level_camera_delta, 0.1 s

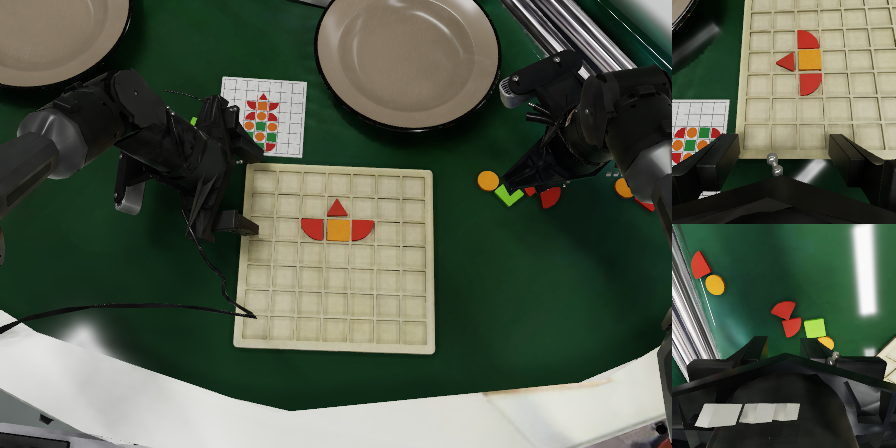R 286 775 377, 9 98 19, -89 16 -43, 30. L -55 820 359, 52 85 4, -2 6 -100, 76. Camera 865, 5 93 36, 100 -5 0

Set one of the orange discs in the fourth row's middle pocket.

R537508503493492502505 L499501502499501501501
